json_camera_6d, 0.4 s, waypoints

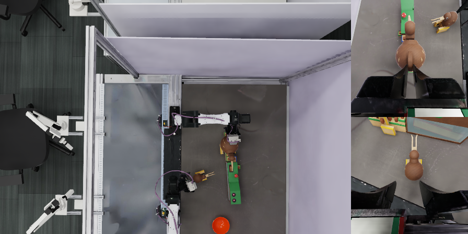R 102 401 1921, 79 -33 51, 37 93 3, 70. L 343 136 1829, 8 84 53, -100 8 2, 13. Camera 2009, -3 -2 -100
{"right": {"position": [0.102, 0.401, 1.921], "rotation": [0.485, -0.167, -0.859, 0.365, 0.931, 0.025], "gripper": 0.070}, "left": {"position": [0.343, 0.136, 1.829], "rotation": [0.019, 0.530, -0.848, -0.997, 0.075, 0.025], "gripper": 0.013}}

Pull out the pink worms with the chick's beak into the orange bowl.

{"right": {"position": [0.109, 0.414, 1.920], "rotation": [0.455, -0.180, -0.872, 0.335, 0.942, -0.019], "gripper": 0.071}, "left": {"position": [0.343, 0.136, 1.829], "rotation": [0.019, 0.530, -0.848, -0.997, 0.075, 0.025], "gripper": 0.000}}
